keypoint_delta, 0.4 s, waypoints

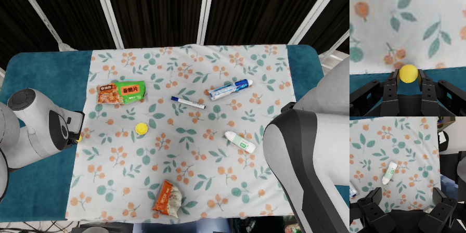R 267 569 153, 2 100 -3, -10 -3 -99, 85. L -381 845 253, 0 100 0, -8 0 -100, 31. Camera 879, 0 93 37, 100 0 0

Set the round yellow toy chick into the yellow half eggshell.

L515447500502501530497501468
